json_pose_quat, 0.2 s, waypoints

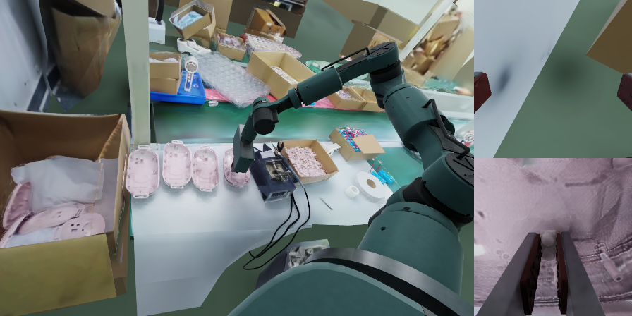R 543 -527 27, 0 0 -100, -74 67 0, 9. L 511 397 -186, 55 -1 -84, -1 -100 0, 86. Base. Head -47 55. Camera 290 -37 641, 32 -62 -71, -68 -68 28
{"right": {"position": [0.543, -0.527, 0.027], "rotation": [0.003, -0.403, 0.915, 0.001], "gripper": 0.009}, "left": {"position": [0.511, 0.397, -0.186], "rotation": [0.002, 0.959, -0.006, 0.285], "gripper": 0.086}, "base": [0.000, 0.000, 0.000], "head": [-0.823, 0.962]}

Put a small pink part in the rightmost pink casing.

{"right": {"position": [0.543, -0.528, 0.019], "rotation": [0.003, -0.405, 0.914, 0.001], "gripper": 0.026}, "left": {"rotation": [0.002, 0.958, -0.007, 0.285]}, "base": [0.000, 0.000, 0.001], "head": [-0.822, 0.963]}
